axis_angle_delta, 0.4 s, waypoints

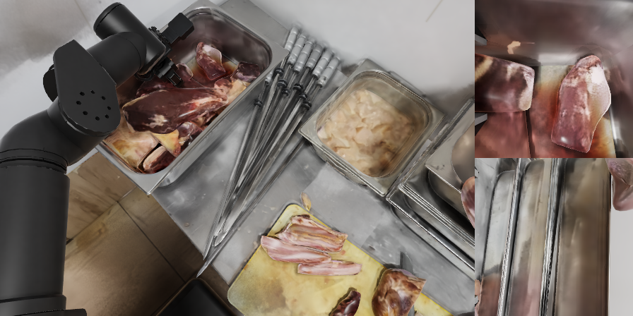R 459 -232 163, 95 13 -28, 15 -99 2, 107. L 495 673 68, 31 20 -93, 2 -98 -21, 72. Camera 219 138 803, 28 26 -92, 69 -72 0

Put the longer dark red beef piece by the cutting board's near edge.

left position: 0.0 -0.2 -1.1; rotation: -0.76 -0.65 -0.01 5.1; gripper: 7.2
